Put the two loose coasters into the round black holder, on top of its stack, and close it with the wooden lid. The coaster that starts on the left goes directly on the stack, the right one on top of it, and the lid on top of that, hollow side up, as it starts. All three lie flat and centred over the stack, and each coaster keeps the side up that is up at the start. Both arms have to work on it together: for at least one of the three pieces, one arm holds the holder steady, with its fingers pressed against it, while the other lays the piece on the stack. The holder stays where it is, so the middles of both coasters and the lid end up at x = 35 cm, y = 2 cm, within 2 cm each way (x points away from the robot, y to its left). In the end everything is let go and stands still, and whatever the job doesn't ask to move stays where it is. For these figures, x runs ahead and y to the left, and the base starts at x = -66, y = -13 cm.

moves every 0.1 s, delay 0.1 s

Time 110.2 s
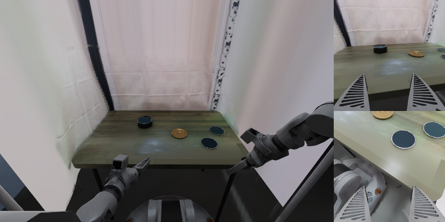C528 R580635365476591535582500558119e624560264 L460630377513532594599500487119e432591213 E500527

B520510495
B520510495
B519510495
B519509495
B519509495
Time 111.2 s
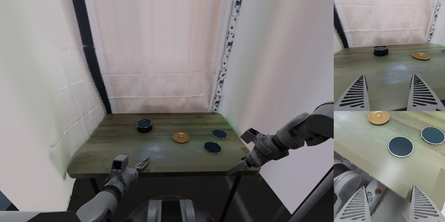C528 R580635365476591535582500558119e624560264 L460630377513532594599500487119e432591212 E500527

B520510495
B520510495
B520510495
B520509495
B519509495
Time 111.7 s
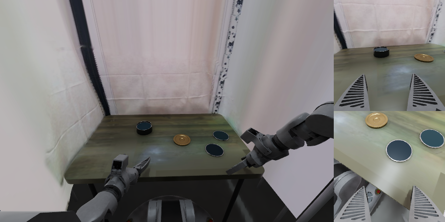C528 R580635365476591535582500558119e624560264 L460630377513532594599500487119e432591212 E500527

B519509495
B519509495
B519509495
B520509495
B520509494
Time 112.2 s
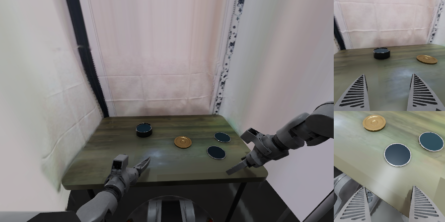C528 R580635365476591535582500558119e624560264 L460630377513532594599500487119e432591213 E500527

B520510495
B520510495
B520510495
B520509495
B519509495
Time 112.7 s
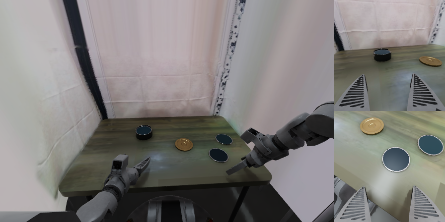C528 R580635365476591535582500558119e624560264 L460630377513532594599500487119e432591212 E500527

B519509494
B519509495
B519509495
B520510495
B520510495
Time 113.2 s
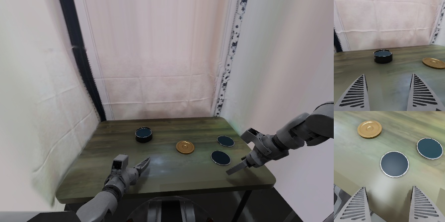C528 R580635365476591535582500558119e624560264 L460630377513532594599500487119e432591213 E500527

B520510495
B520510495
B520509495
B519509495
B519509495
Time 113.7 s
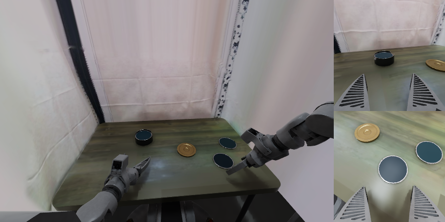C528 R580635365476591535582500558119e624560264 L460630377513532594599500487119e432591212 E500527

B519509495
B519509495
B520509494
B520509494
B520510495
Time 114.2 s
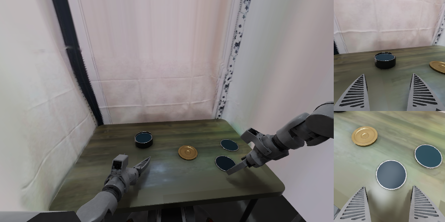C528 R580635365476591535582500558119e624560264 L460630377513532594599500487119e432591212 E500527

B520510495
B520510495
B519510495
B519509495
B519509495
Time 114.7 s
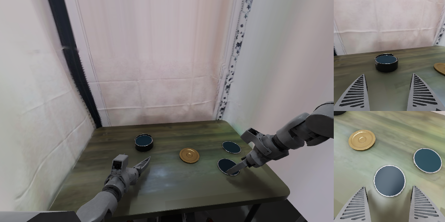C528 R580635365476591535582500558119e624560264 L460630377513532594599500487119e432591213 E500527

B519509495
B520509495
B520509495
B520510495
B520510495
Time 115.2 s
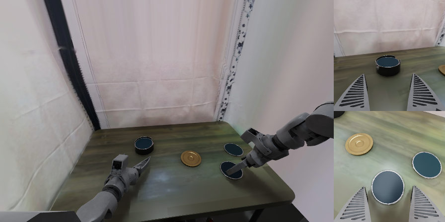C528 R580635365476591535582500558119e624560264 L460630377513532594599500487119e431591212 E500527

B519510494
B519510494
B519509495
B515507496
B510505498
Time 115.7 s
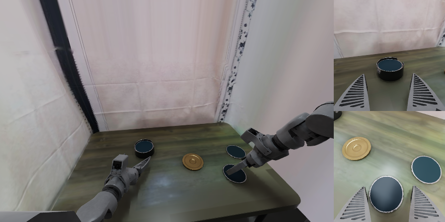C528 R580635365476591535582500558119e624560264 L460630377513532594599500487119e432591212 E500527

B506504499
hold
hold
hold
hold
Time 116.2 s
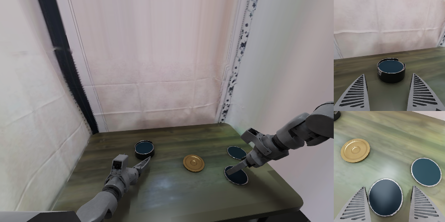C528 R580635365476591535582500558119e624560263 L460630377513532594599500487119e432592214 E500527

hold
R500501497 L502504506
R500503494 L504508512
R499505492 L506511520
R499508491 L506512524
R498509493e503497489 L507512525501500499500
R499509495e503497491 L507511525
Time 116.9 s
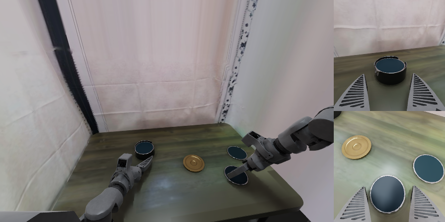C528 R580638362475591535582500558119e624560261 L463636384513533594599500486119e433595220 E500527

R500508496 L506508522
R500508498 L505506519
R501506501 L504504514
R501506501 L503502510
R500505500 L502500507
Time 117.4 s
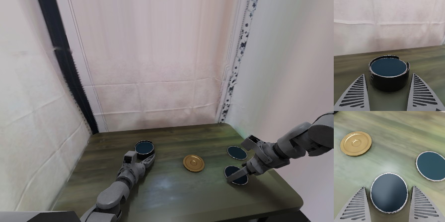C528 R580641361476591535582500558119e625560259 L465640392513532594599499486119e434598229 E500527

R500504500 L502499505
R500502501 L501499503
hold
R500500501501501501465 L501499501501500500470
R500500501501501501465 L501499501501500500470
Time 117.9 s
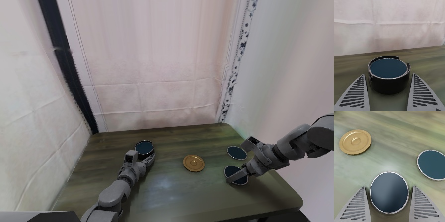C528 R580642360475590535582500558101e625560258 L465640393513531594599499486104e434598230 E500527

R500501500500500500484 L500500501500500500486
R500500500500500500489 L500500500500500500486
R500500500500500500489 L500500500500500500486
R500500500500500500489
R500489500
R499478500
